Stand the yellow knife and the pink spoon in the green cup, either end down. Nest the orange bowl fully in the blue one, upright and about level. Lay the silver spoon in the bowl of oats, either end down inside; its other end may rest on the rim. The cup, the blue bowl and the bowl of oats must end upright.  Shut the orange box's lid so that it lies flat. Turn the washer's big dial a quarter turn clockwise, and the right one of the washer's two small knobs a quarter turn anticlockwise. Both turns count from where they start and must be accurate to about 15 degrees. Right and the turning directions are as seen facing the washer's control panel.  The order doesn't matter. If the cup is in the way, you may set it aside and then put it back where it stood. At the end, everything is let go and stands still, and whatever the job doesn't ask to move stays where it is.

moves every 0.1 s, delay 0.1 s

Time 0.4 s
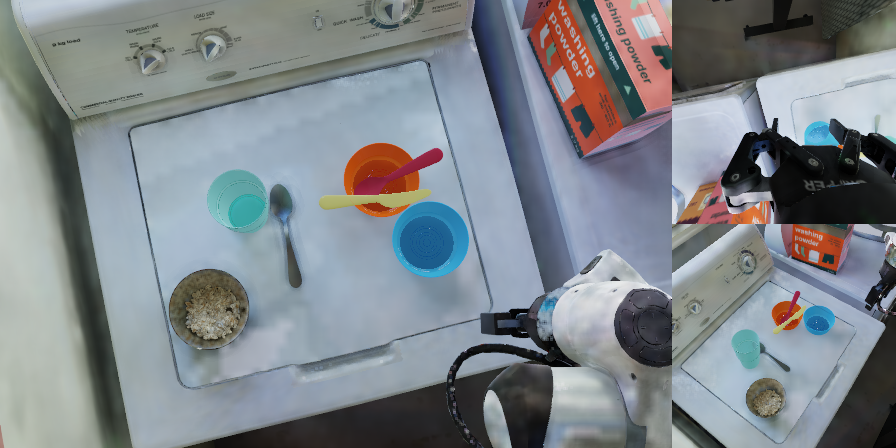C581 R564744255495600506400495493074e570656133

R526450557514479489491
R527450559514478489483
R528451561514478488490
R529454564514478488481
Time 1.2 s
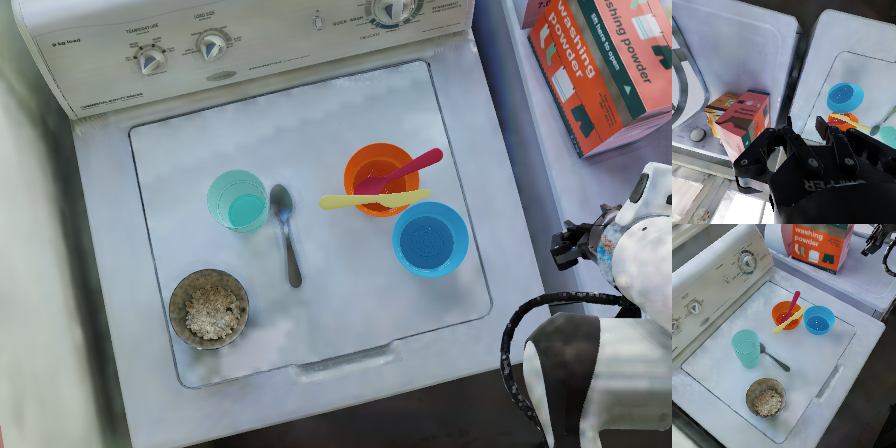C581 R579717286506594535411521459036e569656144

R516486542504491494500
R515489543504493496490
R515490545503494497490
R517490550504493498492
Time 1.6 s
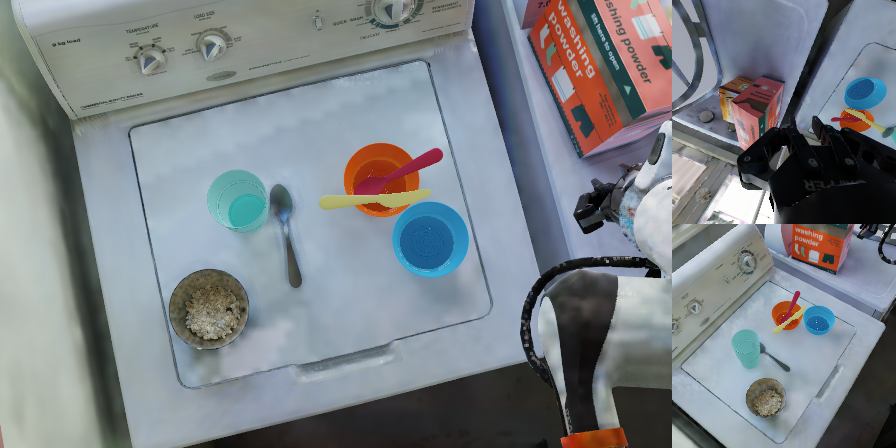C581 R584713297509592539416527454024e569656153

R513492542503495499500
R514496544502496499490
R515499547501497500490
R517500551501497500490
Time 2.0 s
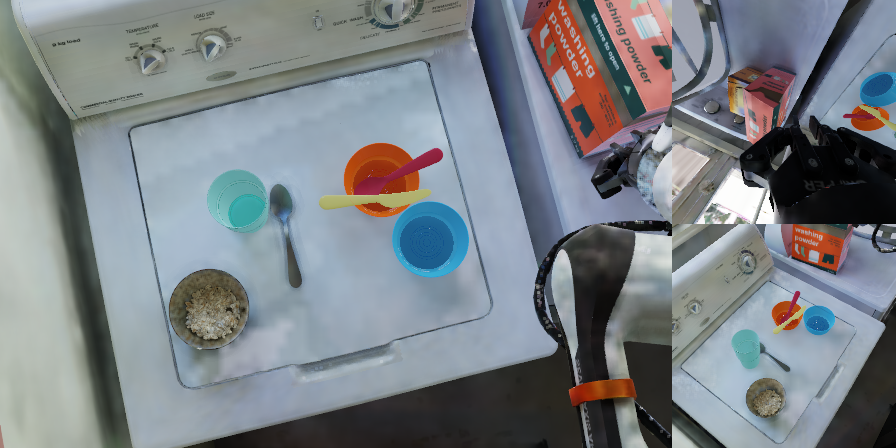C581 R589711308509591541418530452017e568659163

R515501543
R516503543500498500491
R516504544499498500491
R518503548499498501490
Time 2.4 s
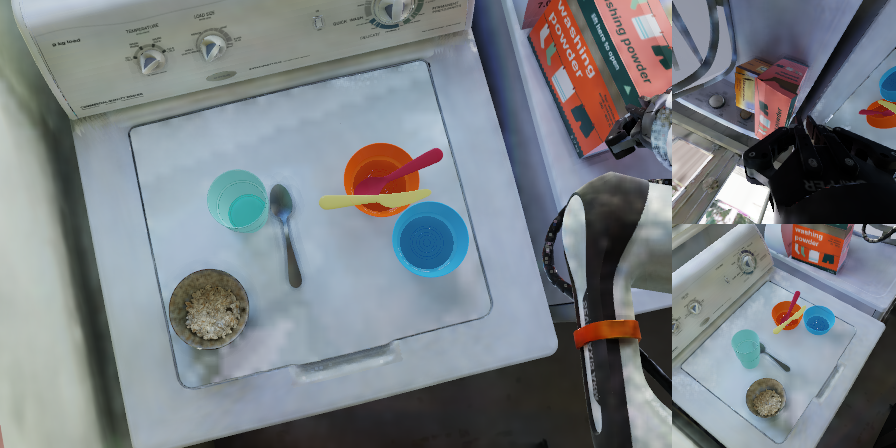C581 R594712319509590543418531452007e568663174

R515503539
R514514536498499501495
R511523532498499500495
R508526528498498501495
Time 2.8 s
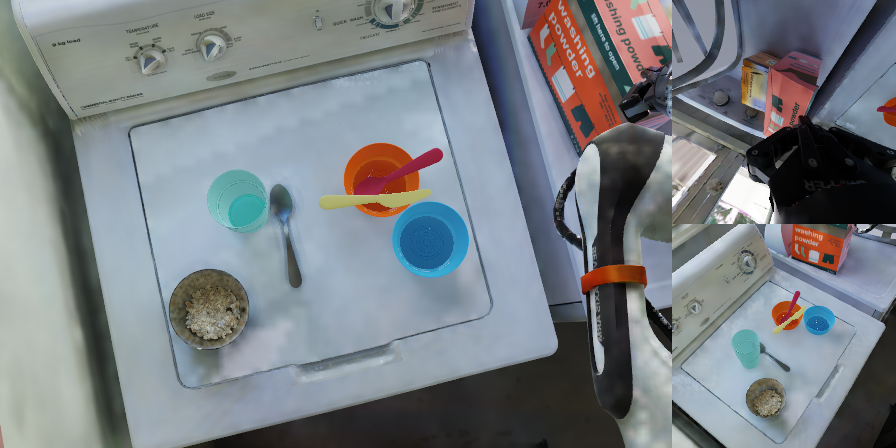C581 R598715329509590542418531452000e568668184

R505528520
R503525514
R501521509
R500514507
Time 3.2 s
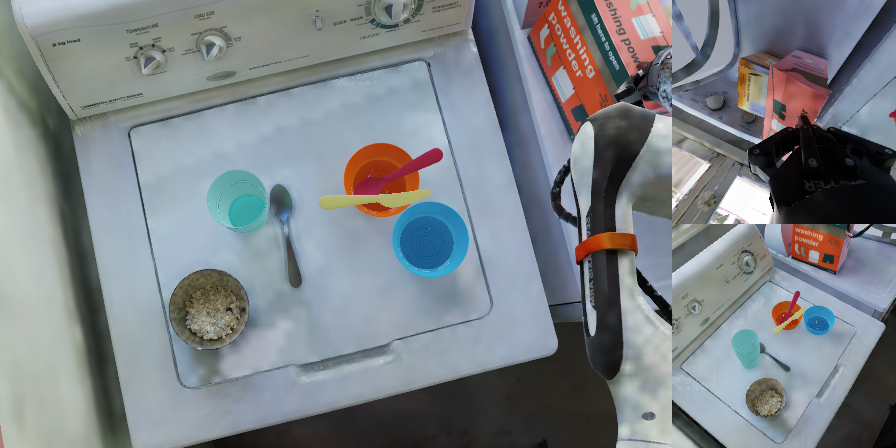C581 R600724333509591540418530451000e568672190

R499512505
R499512503
R499512502
R498513501
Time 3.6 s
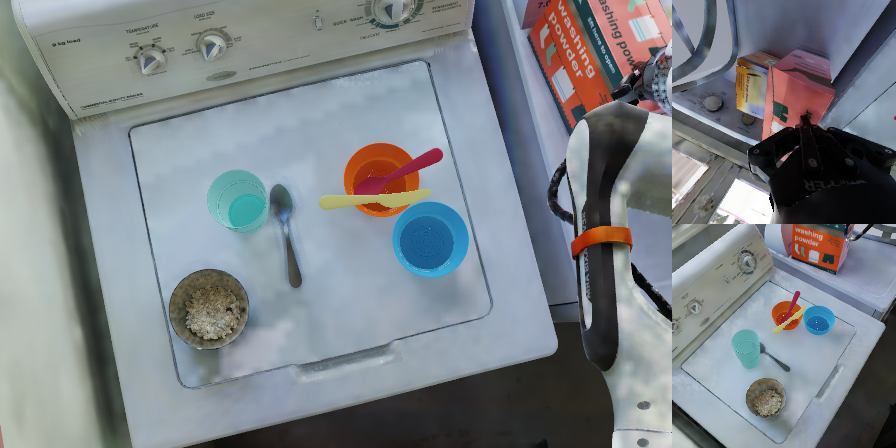C581 R600727334509591540418530451000e568673191

R498512501
R497512501
R497512501
R497509501
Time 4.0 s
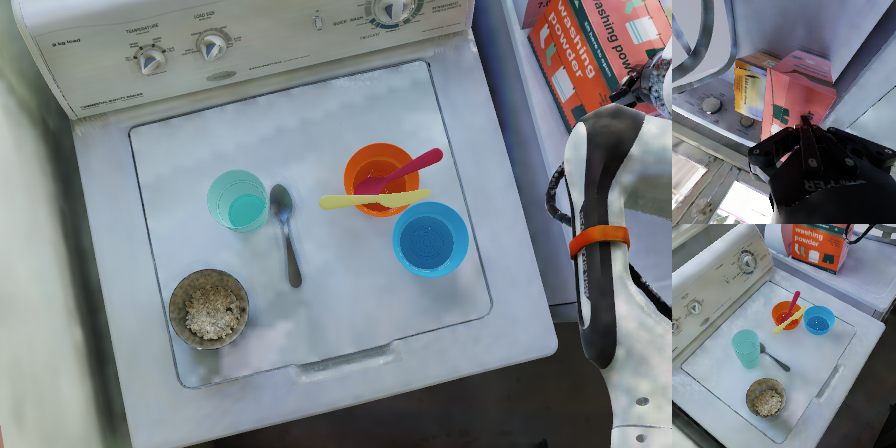C581 R601729334510591540418530451000e568673191

R496507501
R496505501
R496505500
R496505500
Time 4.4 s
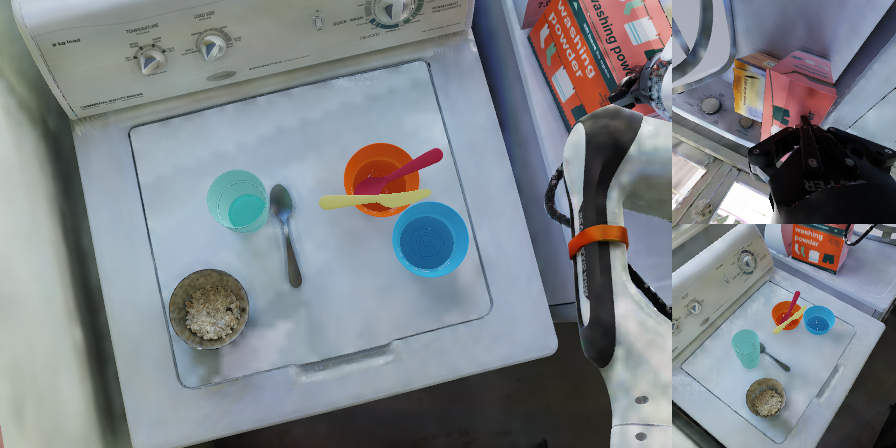C581 R601730334510591540418530451000e568673191

R496505500
R497505499
R497505498
R498505497
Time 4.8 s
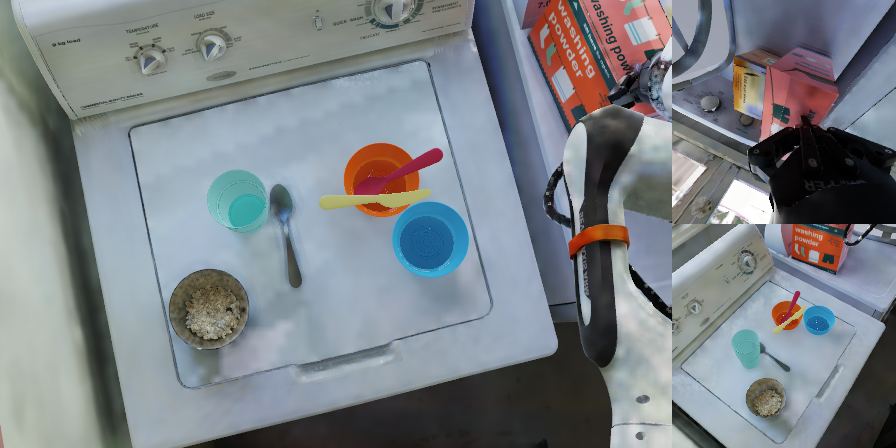C581 R600730335508590542419530451000e568673191

R498505497
R498505497
R498505497
R498505497
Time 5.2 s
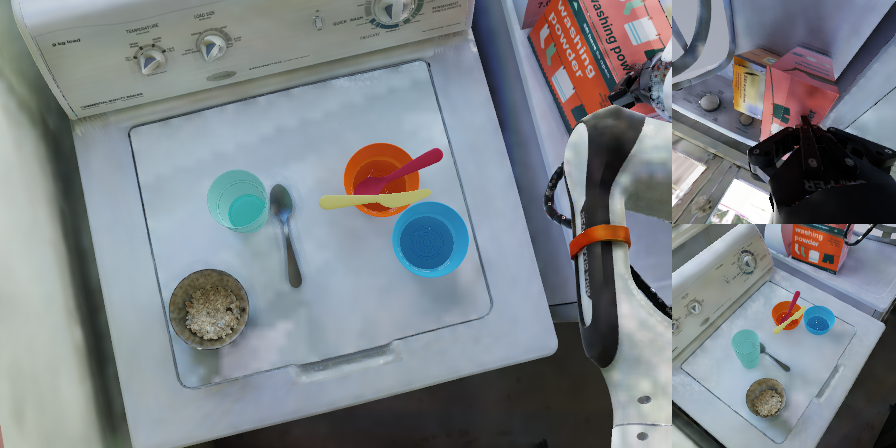C581 R600730335508590542419530450000e568673191

R497493497
R497481497
R484475502502497499514
R472470507504494498508
R463469511506492497506
R458473515508491495506
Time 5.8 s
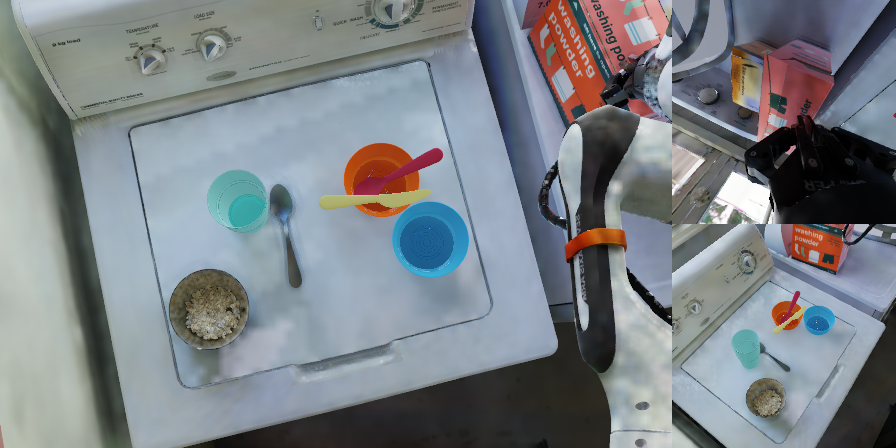C581 R594725337506589545421532448011e567672190

R458479517508490494506
R459484517508490493509
R472489511506492493500
R473493511507492493509
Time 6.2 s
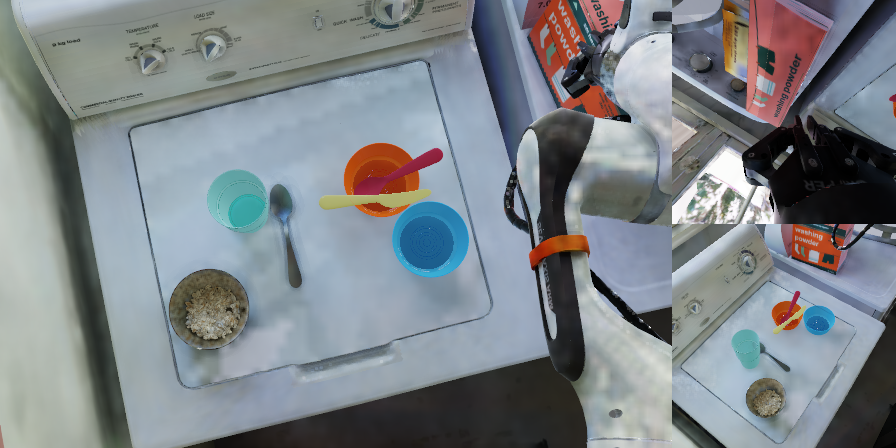C581 R579721343503585553428538443017e565672190

R471496512508492493509
R466499514509490492508
R473499510507492493500
R471503511507492493509
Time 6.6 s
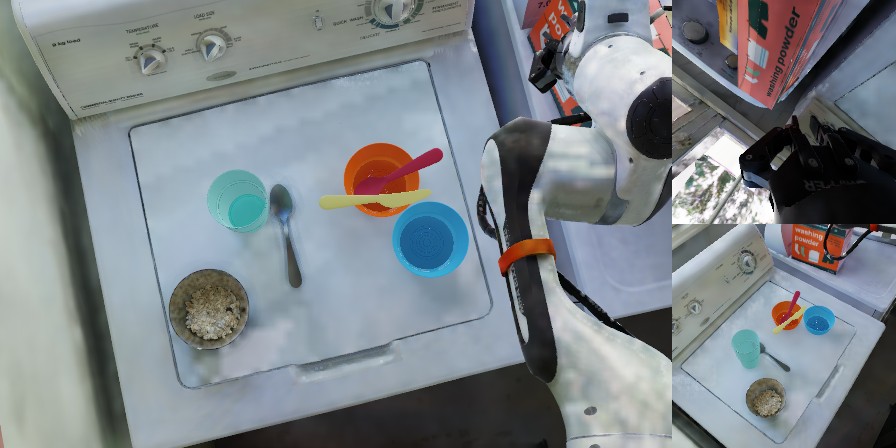C581 R569721347500580560435546440026e562672190

R471507512508491492509
R467511515509490492508
R475510513507492493500
R474515514507492493510
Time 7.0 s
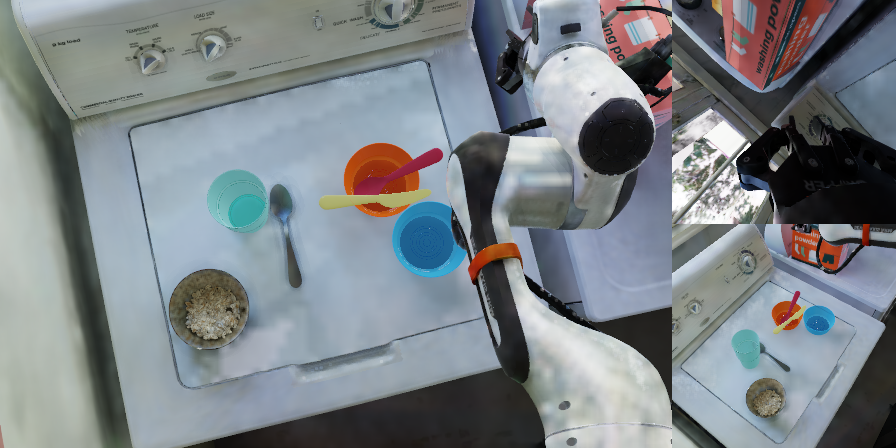C581 R558725350498575566442553438035e560673191

R474517515508491493510
R471520516509490492509
R477517513507492493500
R476519514507492494509
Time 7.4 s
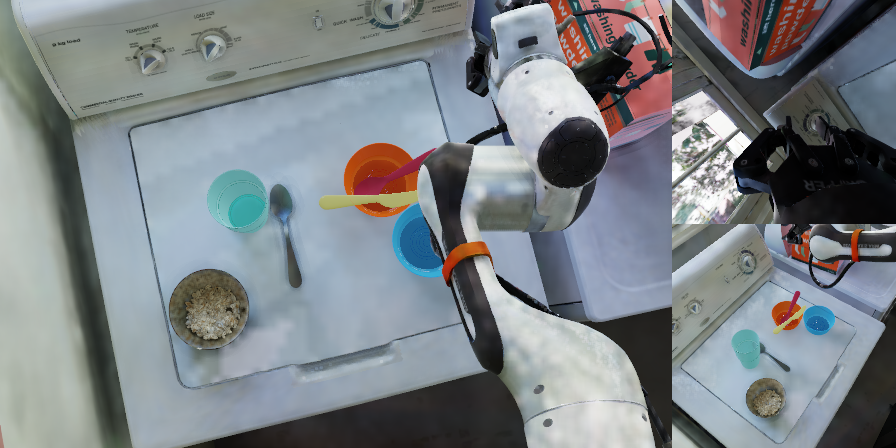C581 R550731354494570572450560438045e559675193

R475521515508491493509
R472524516509490493508
R478520514508492494500
R478523514508491495509
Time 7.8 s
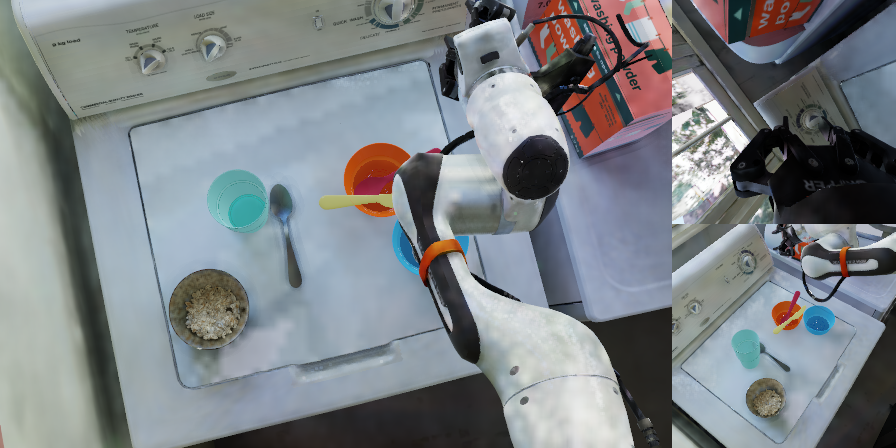C581 R541739357491564576458567439054e557679197

R478523516508491494509
R474526517509489494507
R480521515507492495500
R478522517507492495507
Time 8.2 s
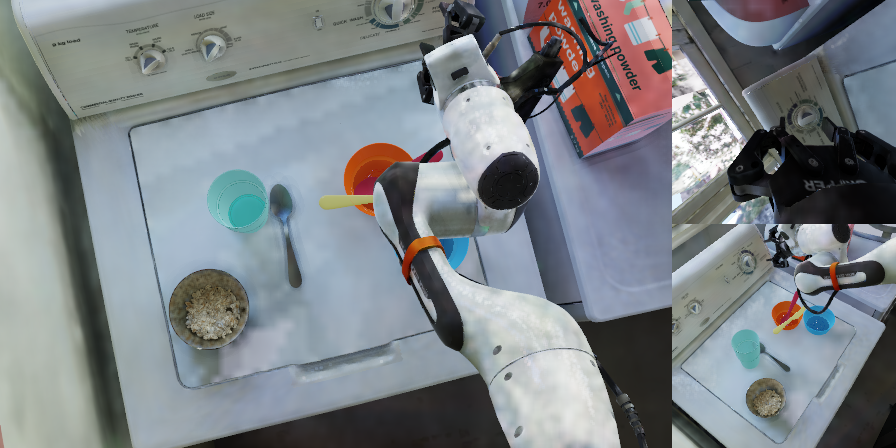C581 R534747359486559580466573440063e557683202

R478521520508491495507
R476520522508491495507
R482515522507493496500
R488512525505495497500
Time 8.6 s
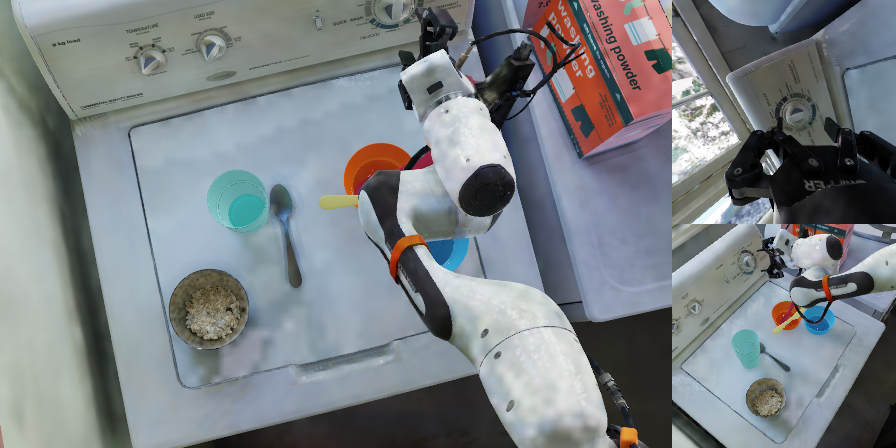C581 R527755361482555582473577442070e557689206

R492508527504497497500
R493505528504497498500
R494504527503498498500
R494503523503498498500
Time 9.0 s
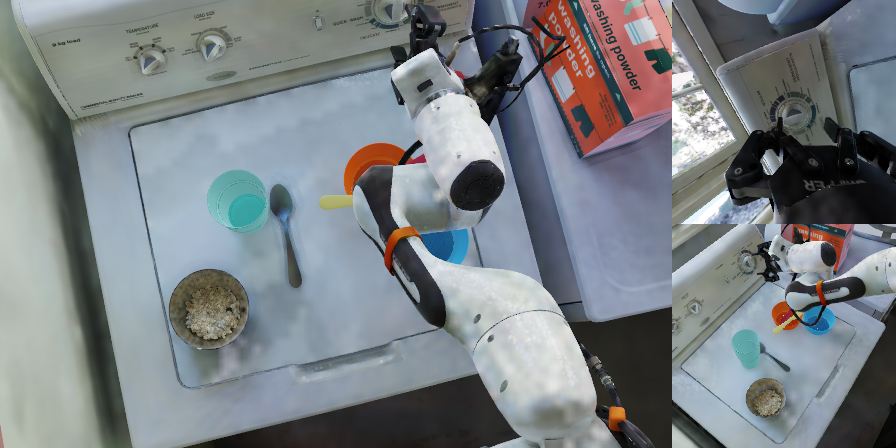C581 R525758365481553582475579443070e557695210

R495503521502498498500
R495502519
R495502519
R496502518
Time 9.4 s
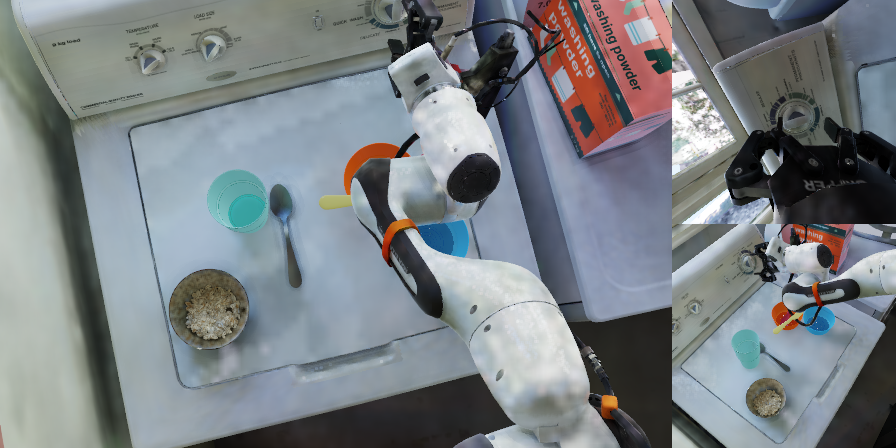C581 R524760368480552583475579445070e557699212

R496502517
R496503516
R496502514
R496501512
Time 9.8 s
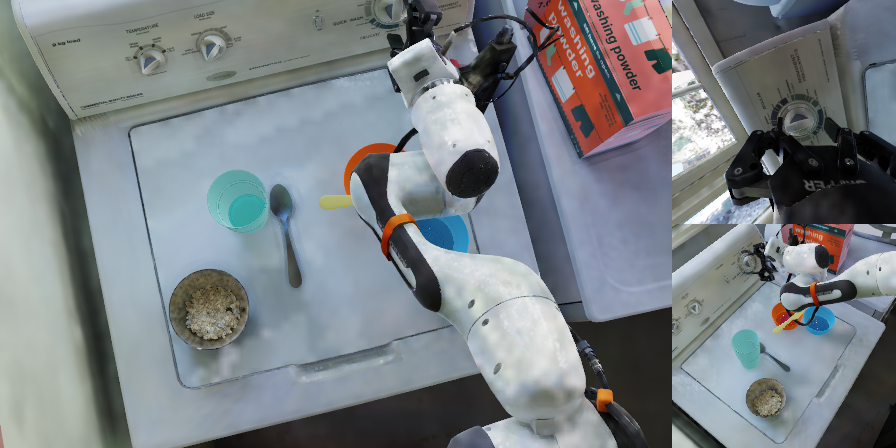C581 R524761371480551584475580446070e556702214

R496500510499499498500
R496500508499499497500
R495500507499499497500
R496500507498499497500
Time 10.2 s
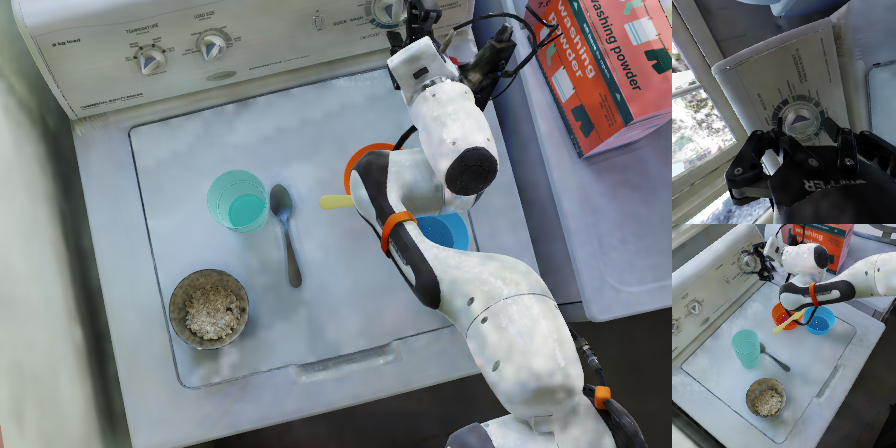C581 R524761371480551584475580445070e556703214

R498499507
R500497506
R501497504
R501499502
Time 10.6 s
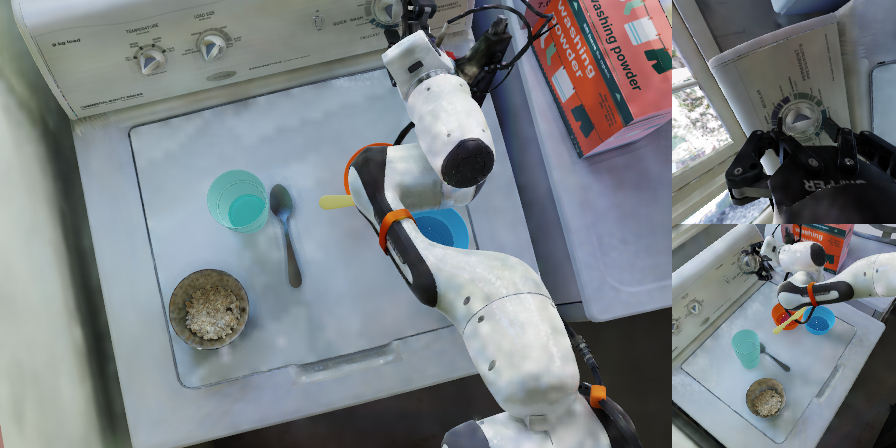C581 R523761373481553583478580444070e555704215

hold
hold
hold
hold
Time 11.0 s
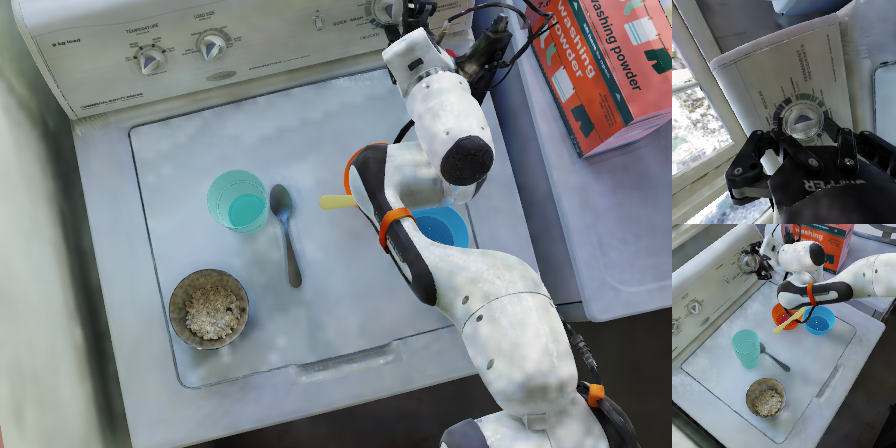C581 R523761373481553583477580444070e555705215

hold
hold
R500499499500500500460
R500499499500500500460
R500499499500500500460
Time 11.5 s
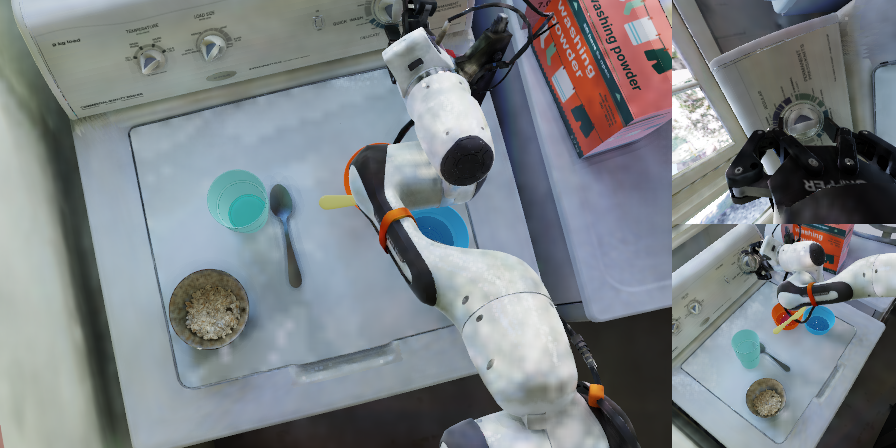C581 R523761373481553583477580444058e555705215

R500499499500500500460
R500499499500500500460
R500499499500500500460
R500499499500500500460
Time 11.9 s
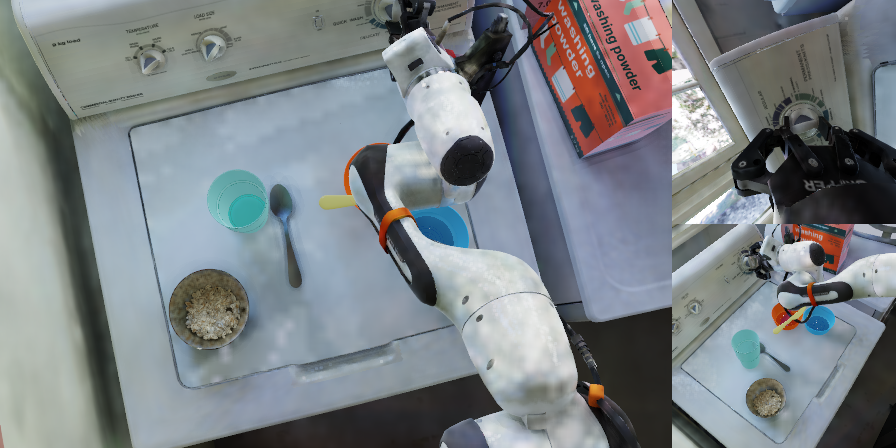C581 R523761373481553583477580444051e555705215

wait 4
R500499499498505509490
R500499499496511518490
R500499499493519531490
R500499499491525540490
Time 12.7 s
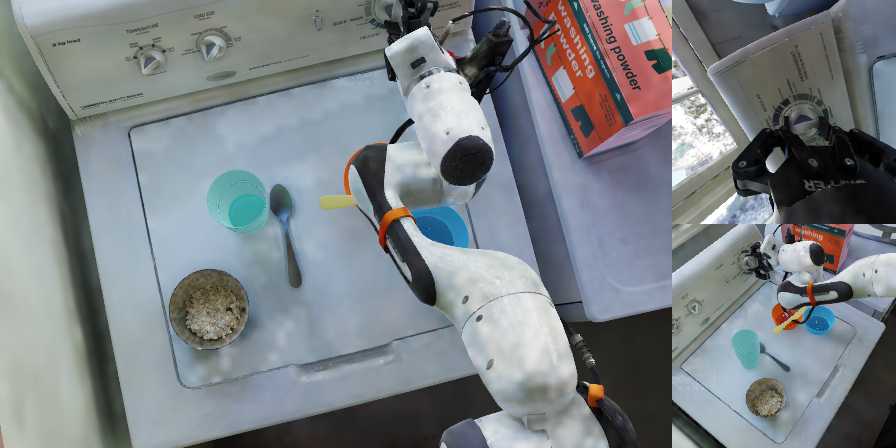C581 R523761373481553583462574444051e555705215

R500499499490529546490
R500499499489530548490
R501498500489531549490
R501498500489531550490
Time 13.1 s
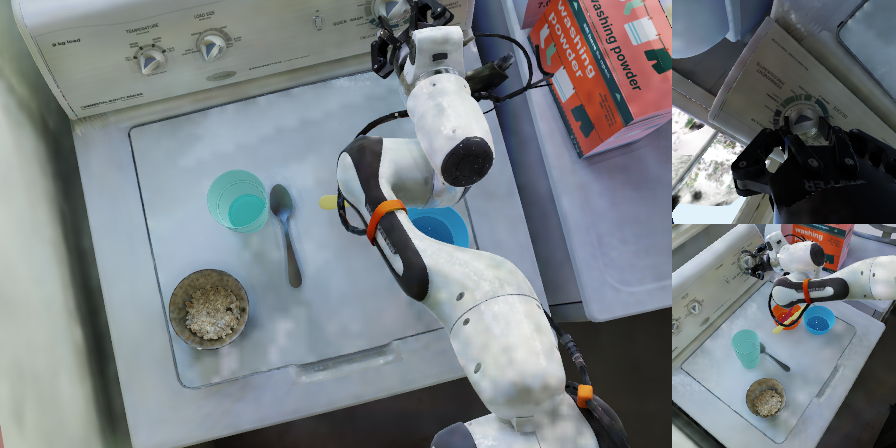C581 R523761373481553583419539456051e552705214

R501498500488532550490
R502498500488532550490
R502498500490528544490
R503498501492524538490
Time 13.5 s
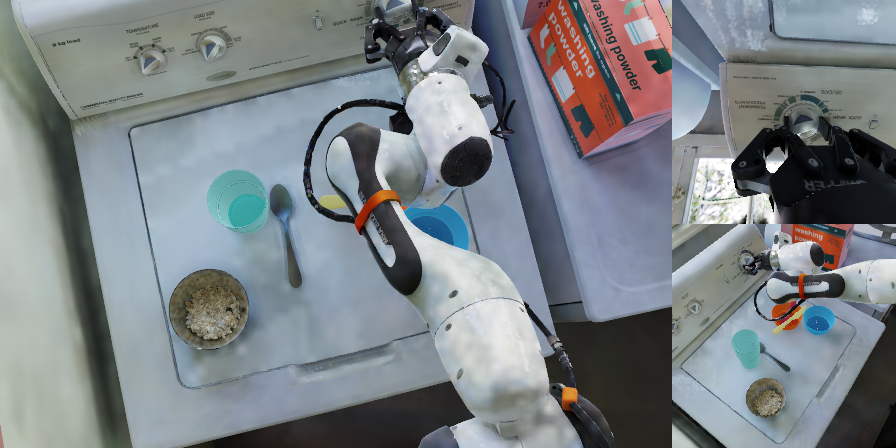C581 R522761373481553583402490483051e549705214

R503498501495516525490
R503498501497510514490
R504498501499505507520
R504498501500503504520
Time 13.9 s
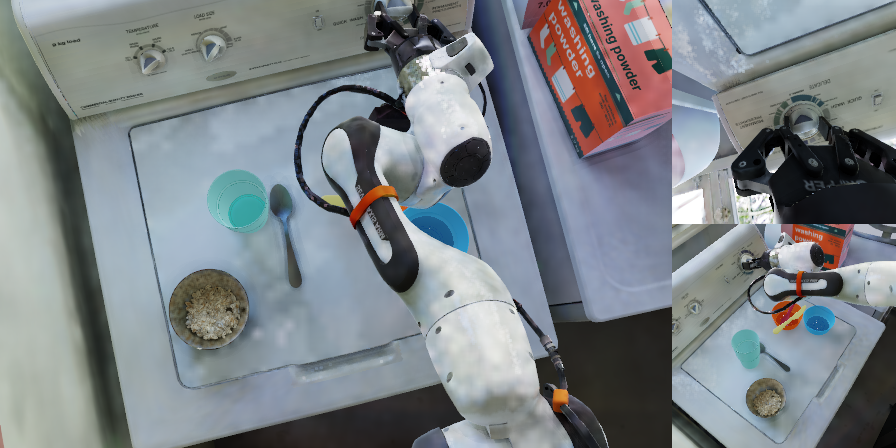C581 R522761373481553583404471497051e547705214

R504498501500502503520
R503499501500501502514
R502500500500501501506
hold
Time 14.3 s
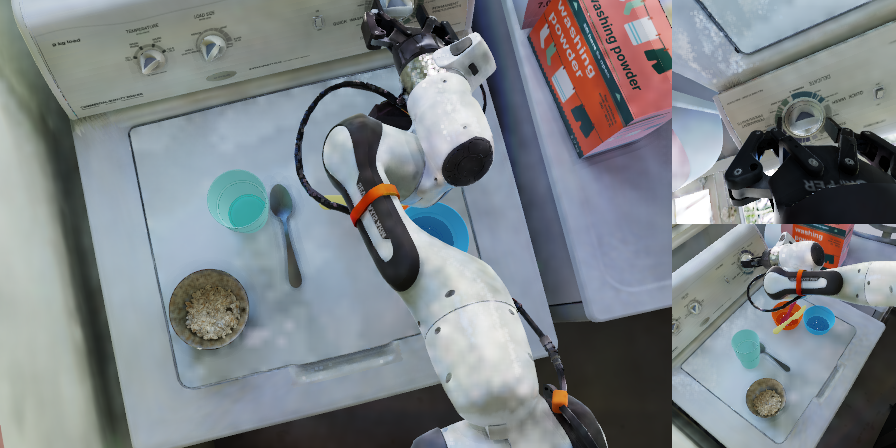C581 R523760373481552583405468499071e547705213

R499502499
R499502499
R500502499
hold
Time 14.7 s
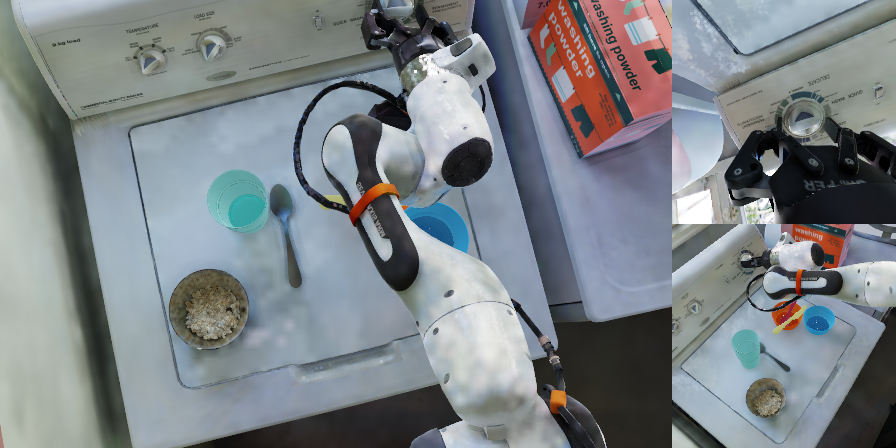C581 R522760373481552583405468499071e547705213

hold
hold
hold
hold
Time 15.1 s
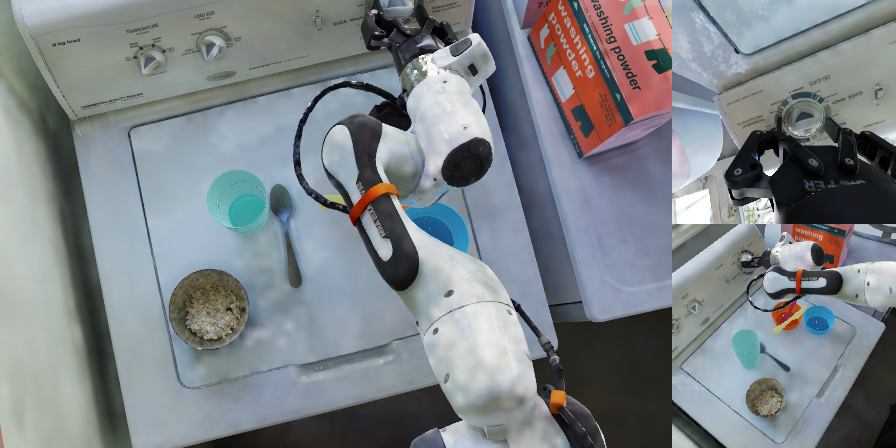C581 R523761373481552583405469498071e547704213

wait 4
R503494490
R505488480
R500481468498501499500
R493474457495501499500
R487469449493502498500
R488475455493502499500
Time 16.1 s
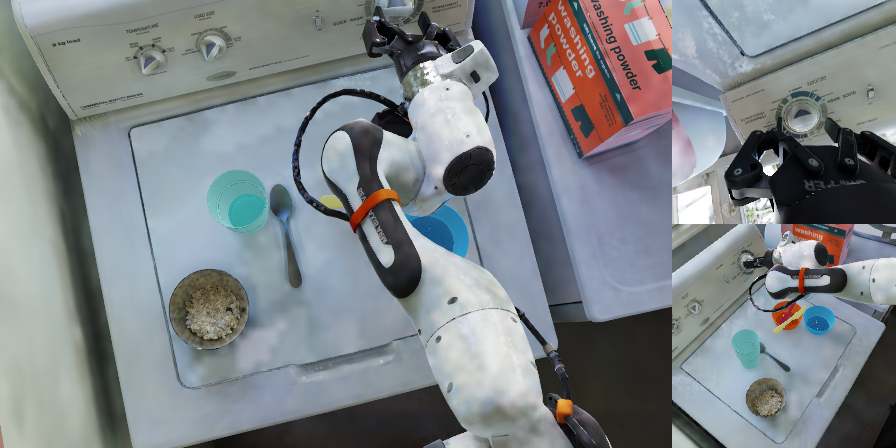C581 R522756367483553583404471499071e545697209

R487479453491503499492
R488483452489503499492
R487482450488504499493
R489485458490503499500
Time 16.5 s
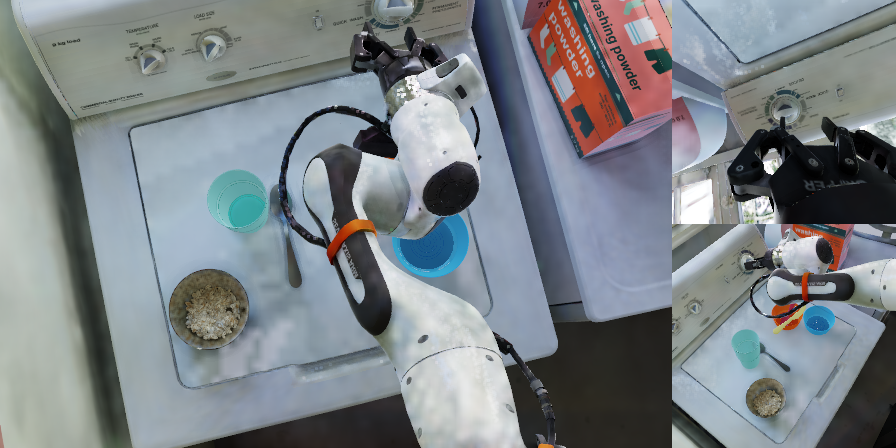C581 R517749357485559579404473502063e539687199

R487484456490503499500
R487485455489504498500
R485483451488504497500
R486485459490503498500
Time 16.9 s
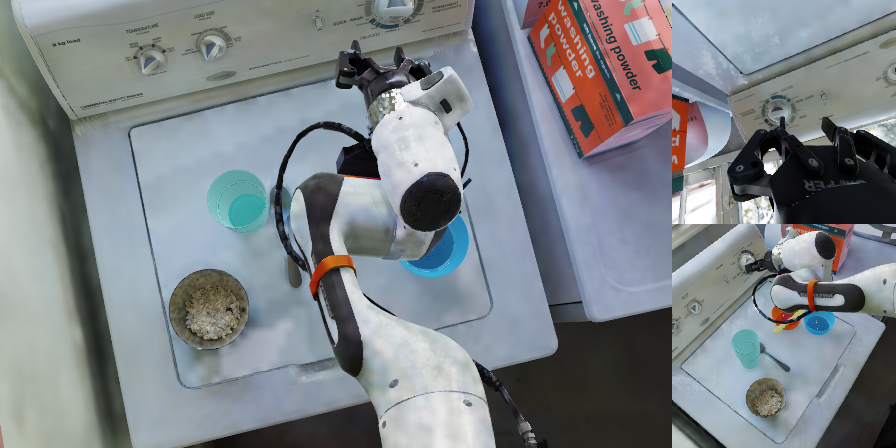C581 R512744347489566574403476507063e533681190

R484484458490503499491
R484484457490503499491
R482482454489504498493
R484485461491503498500
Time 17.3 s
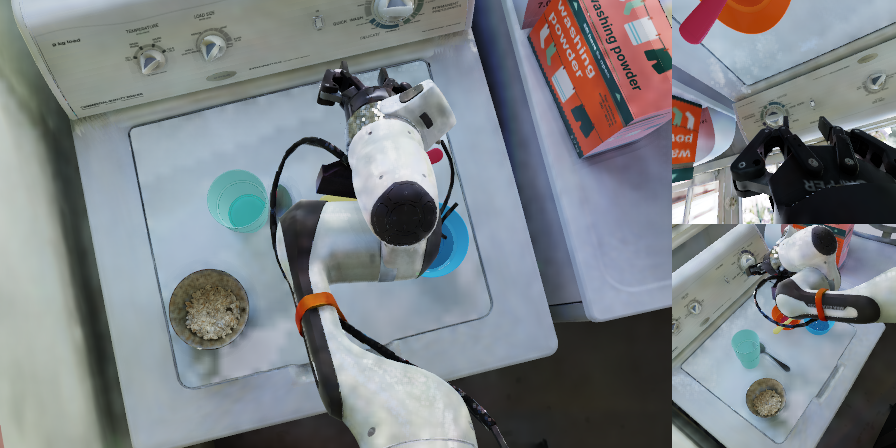C581 R507740337493573568403479512054e530676181

R481485460491503498496
R480486460490503498495
R477485457489504497495
R480486465492503498500
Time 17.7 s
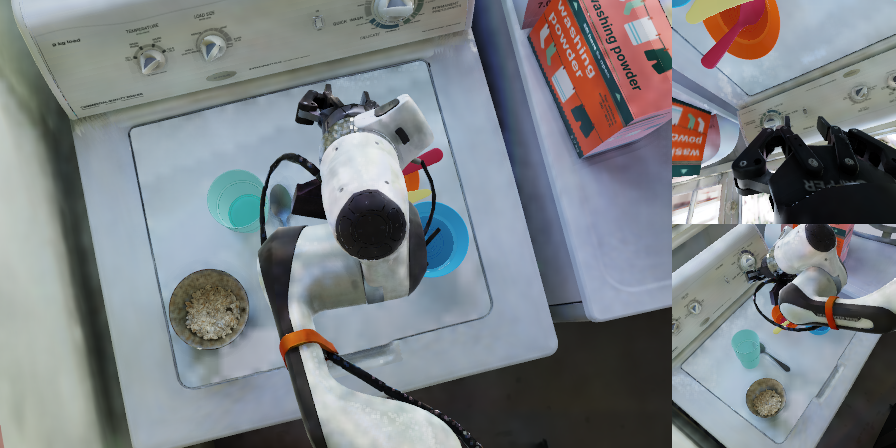C581 R501737327496579561403483516049e529672175

R477486466492503498495
R475488466491504497495
R471488464490505496500
R475486473493504497500
